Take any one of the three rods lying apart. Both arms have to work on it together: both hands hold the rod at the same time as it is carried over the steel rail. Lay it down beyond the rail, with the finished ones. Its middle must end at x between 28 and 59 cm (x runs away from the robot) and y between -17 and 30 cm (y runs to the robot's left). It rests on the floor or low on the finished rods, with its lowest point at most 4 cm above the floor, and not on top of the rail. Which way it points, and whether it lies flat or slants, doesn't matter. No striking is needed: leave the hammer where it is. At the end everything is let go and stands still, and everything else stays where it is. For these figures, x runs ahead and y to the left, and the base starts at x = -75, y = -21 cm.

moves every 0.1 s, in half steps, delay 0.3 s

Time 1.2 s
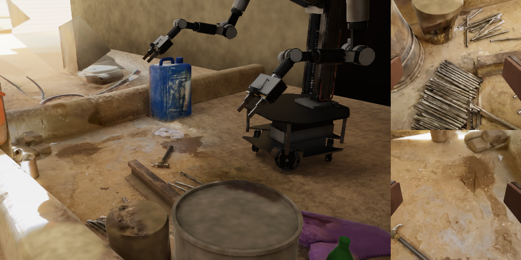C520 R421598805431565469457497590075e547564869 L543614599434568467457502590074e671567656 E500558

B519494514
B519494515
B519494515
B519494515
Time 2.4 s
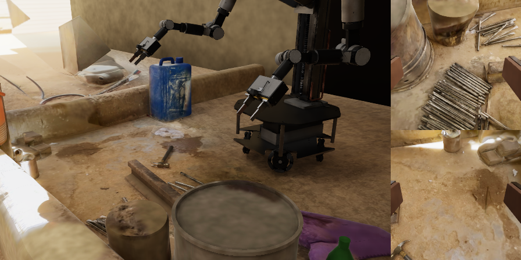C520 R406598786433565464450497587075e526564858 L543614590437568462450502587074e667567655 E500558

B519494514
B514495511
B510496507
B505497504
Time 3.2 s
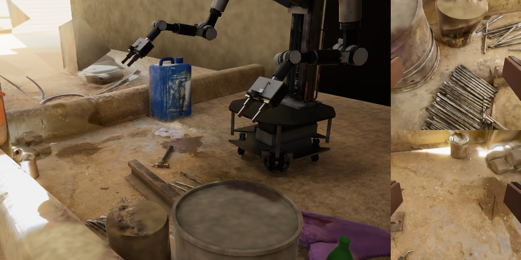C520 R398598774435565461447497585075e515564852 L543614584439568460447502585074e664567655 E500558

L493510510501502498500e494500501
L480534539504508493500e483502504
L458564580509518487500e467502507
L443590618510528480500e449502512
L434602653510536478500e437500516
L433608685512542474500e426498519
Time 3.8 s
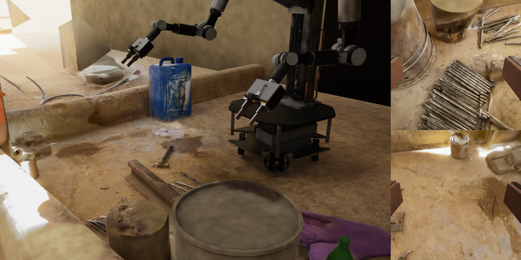C520 R398598774435565461447497584075e515564852 L540620591440571464451502587074e661567656 E500558

L438606706511550472500e415494521
L450594713507556471500e409488522
L467582712502560471500e407484523
L487572701500562471500e404478526
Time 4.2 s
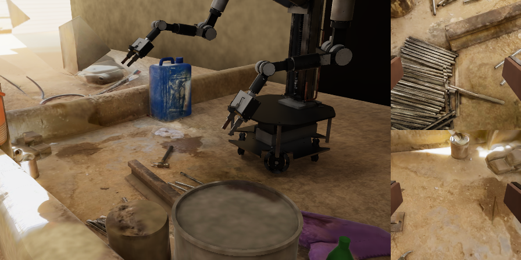C520 R398598774435565461446497584075e515564851 L527643627448584488479501598074e647567659 E500558

L502558677494562472500e406472527
L512542646492560476500e413468527
L523534612489556476500e419466526
L525524578487548480500e429466525
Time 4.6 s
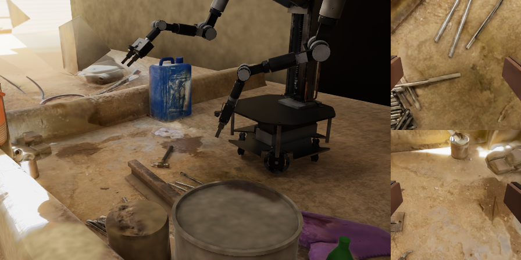C520 R398598774435565461446497584075e515564851 L523661672468594509525500597074e627563665 E500558

L522516550486542484500e441468521
L519510529487536487500e452472519
L513504513489524491500e465478513
L506500506494512494500e481488507
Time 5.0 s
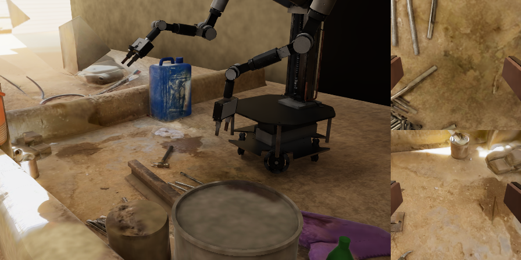C520 R398598774435565461446497584075e515564851 L528669694489599509562500579074e610556670 E500558

Le493496503
hold
hold
hold
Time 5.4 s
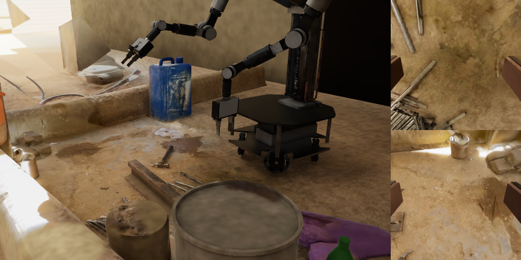C520 R398598774435565461446497584075e515564851 L531670697497600503573500568074e603552673 E500558

hold
R510512485501496498500e500500496
R541542443507484493500e500500481
R585576391515468488500e500500460
R627602351520452484500e501498443
R671620332524438482500e500496431
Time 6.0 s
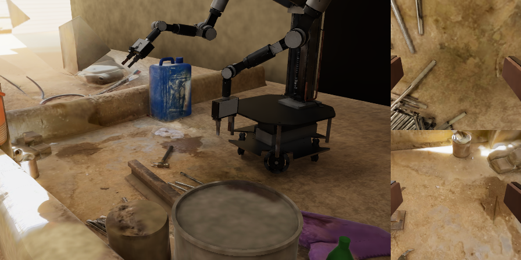C520 R399600772436566461446497584075e515564851 L531670697497600503573500568074e603552673 E500558

R704626332527428484500e502492423
R725626350532422487500e502488416
R732620384534418491500e503482411
R719608423534416496500e504478412
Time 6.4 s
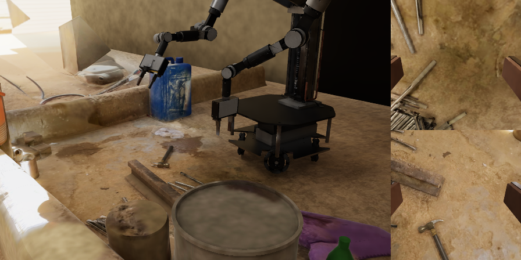C520 R426622743460579453419494559075e515564840 L531670697497600503573500568074e603552673 E500558

R696600462536416500500e503474414
R651584498534424503500e503472421
R609572523532430506500e504472428
R565554535528440509500e504472438
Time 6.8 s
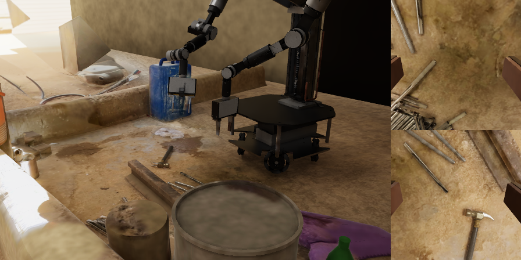C520 R482652717498594465401493489075e515559819 L531670697497600503573500568074e603552673 E500558

R533538538523454508500e504476450
R513524532517468506500e502480463
R504512517509482504500e501488477
R501504506504494501500e500494488
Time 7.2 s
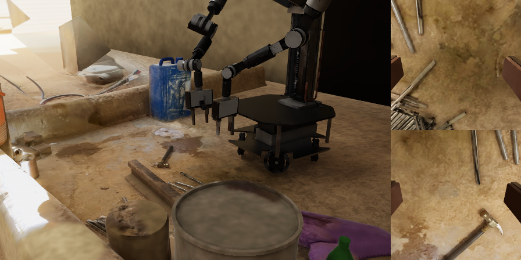C520 R503667723505599489419498441075e516554805 L531670697497600503573500568074e603552673 E500558

hold
hold
hold
hold
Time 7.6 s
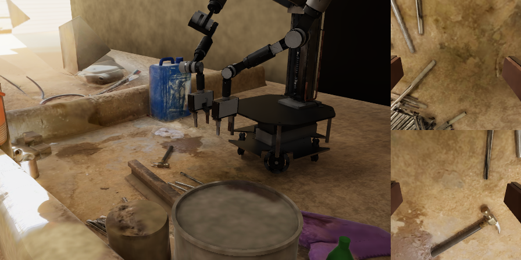C520 R504670726504600496426500432075e516551800 L531670697497600503573500568074e603552673 E500558

R495510497500500500460 L495512497500500500460
R490520493500500500460 L490522493498500499460
R490522493500500500482 L488522492498502499482
R490522493500500500495 L489520495498500499495
R490520493 L487520487
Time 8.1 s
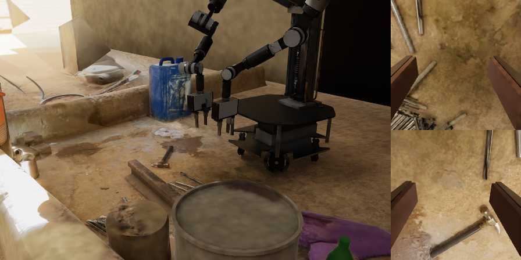C520 R503671726504600496426500432046e517550798 L530672696497600503573500568045e601550674 E500558

R489528495 L487528494498500499500
R489528495e487556516 L487528494
R488530497 L489526495498500499500
R489528495 L490528493
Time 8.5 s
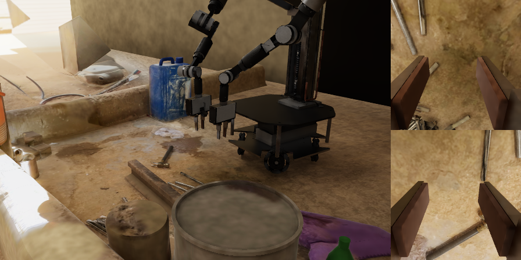C520 R501675724504600496427500432036e517551793 L528676695498600502573500568035e593548674 E500558

R490526493 L487526494498500499500
R487530494e487558513 L489528495497500498500
R489528495e487556513 L489528495e498548496
R489528495e489556514 L488526492498500499500e501550498
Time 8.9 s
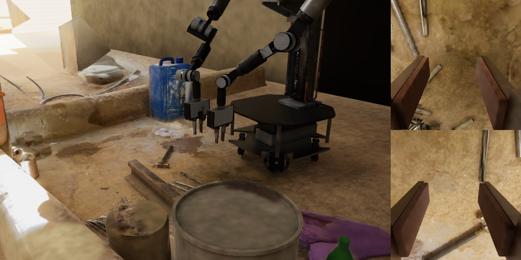C520 R499681723504600496427500432036e515560795 L526681694499600501573500568034e592556673 E500558

R489530495 L491530496
R489530495 L489530495498500499500
R489526495 L490526493
R489526495 L489526495498500499500
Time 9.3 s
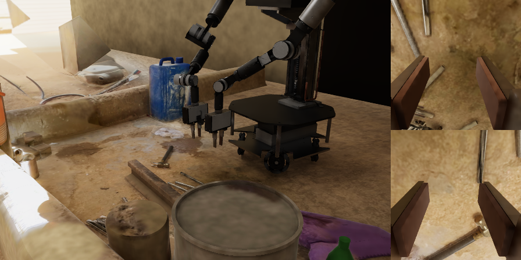C520 R497686722504600496427500432036e512570796 L523686693500600499573500568034e591564672 E500558

R492524495 L488522490
R488532497 L487530494497500498500
R489526495 L489526495
R489526495 L489528495
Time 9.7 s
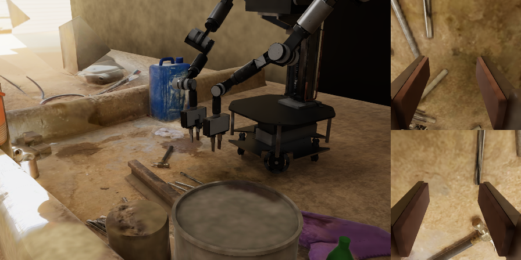C520 R495690721504600496427500432036e511575795 L522691692501600499573500568034e587566671 E500558

R489530495 L489530495499500497500
R489530495 L490528493e499554494
R491526496 L489526495e502554497
R491528496 L491528496498500499500e499552497
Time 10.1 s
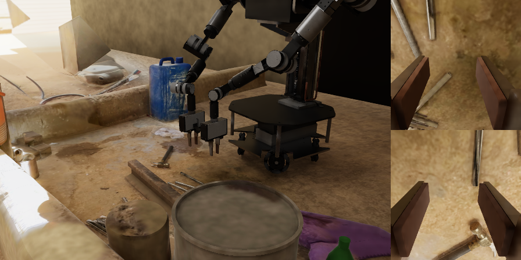C520 R492696720504600496427500432035e509586797 L519697691502600497573500568034e585576670 E500558

R489530495 L492530497
R489530495 L489530495498500499500
R492526495 L491526496
R492526495 L490526493497500498500e499552497
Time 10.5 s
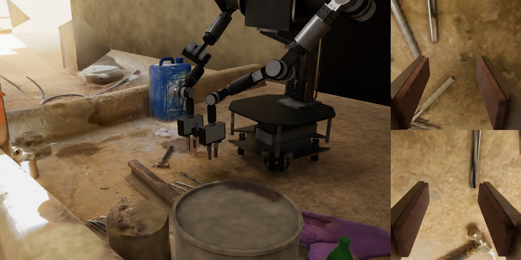C520 R490701719504600496427500432035e507595798 L517702689504600496574500568034e584585669 E500558

R491528496e486554507 L490528493e502558497
R489532495e486558507 L489530495e501560496
R491526496e487552506 L491526496e502556497
R491526496e487552508 L492526497498500499500e499554497
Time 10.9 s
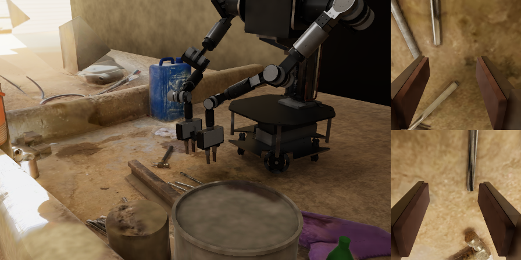C520 R489706718504600496427500432035e505602798 L516706689505600495574500568034e582590668 E500558

R491530496 L492532497
R492530495 L489530495498500499500
R491526496 L492526497
R492528497 L492526495e492528497
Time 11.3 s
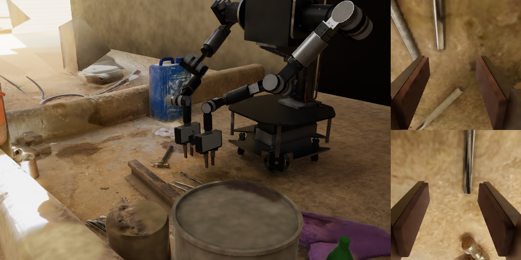C520 R487712717504600496427500432035e502612798 L514712687506600494574500568034e582600668 E500558

R492528497 L493526496498500499500
R493528496 L493526496
R493526496 L492526497
R493522496 L493524496498500499500
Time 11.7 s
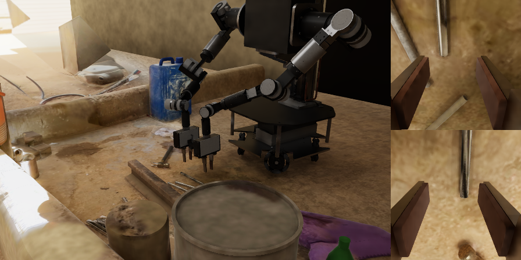C520 R485716716504600496427500432035e501619798 L512717687506600493574500568034e580605667 E500558

R494522498e488542504 L495522497
R494522498 L494522498
R494520498 L495520497
R497512498 L497512498
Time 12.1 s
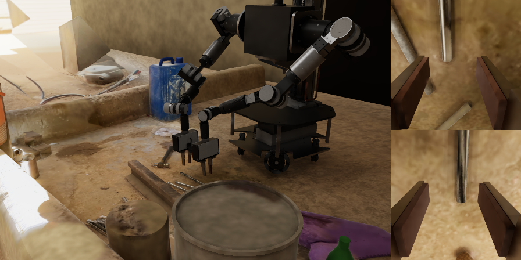C520 R484722715504600496427500432035e500627798 L511722686507599492574500567034e578613666 E500558

R497514498 L496514499498500499500
R498510499 L498510499
R496514499 L496514499
R498510499 L498510499
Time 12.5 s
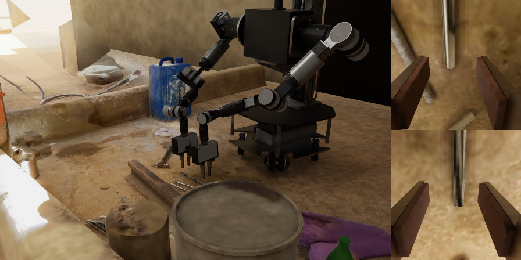C520 R483725715504600496427500432035e499631798 L510725685507599492574500568034e578617666 E500558

R498514499 L498512499
R498508499 L498508499
R498508499 L500508500
R498508499 L497508501
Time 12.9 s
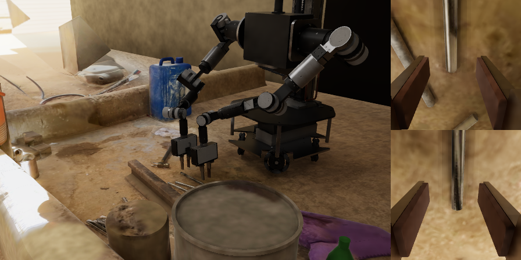C520 R483727715504600496427500432035e498635798 L509727685507599491574500568034e577620665 E500558

R500506500 L498506499
R500506500 L500508500
R500506500 L500506500
R497508501 L497508501
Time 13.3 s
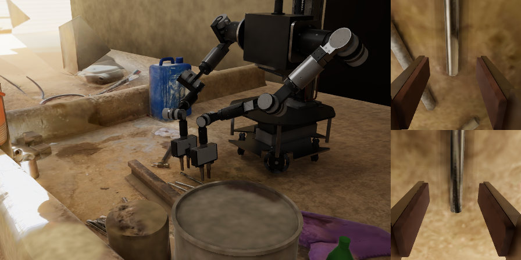C520 R482728715504600496427500432035e498636798 L509729685507599491574500568034e577621665 E500558

R497504501 L498506499
R498504499 L500506500
R500506500 L500506500
R500506500e492518505 L500506500e497516498
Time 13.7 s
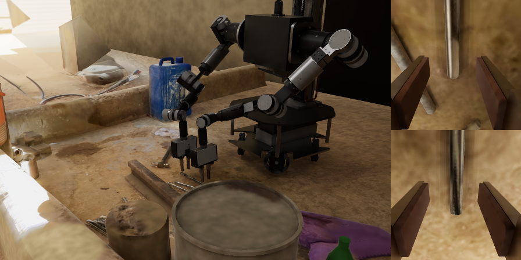C520 R482729715504600496427500432035e498638798 L509730685507599491574500568034e577623665 E500558

R498508499 L497508501
R497506501 L500504500
R498506499 L500506500
Re495520504 L500504500e497516498
